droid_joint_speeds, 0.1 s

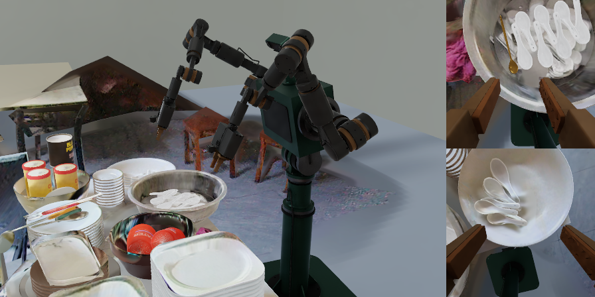R joints 41 80 139 93 99 -56 -90, 548 -224 217, 33 -9 -94, -25 -97 0, 63. L joints -73 90 35 -124 -108 45 -104, 430 148 200, 43 0 -90, -1 -100 -1, 32. Base. Camera 927 1618 834, -32 -88 -34, -94 34 0

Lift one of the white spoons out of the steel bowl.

[0.00, 0.00, 0.00, 0.00, 0.00, 0.00, 0.00, 0.15, 0.00, 0.00, 0.00, 0.00, 0.00, 0.00, 0.00, 0.57, 0.049, 0.004, 0.00]
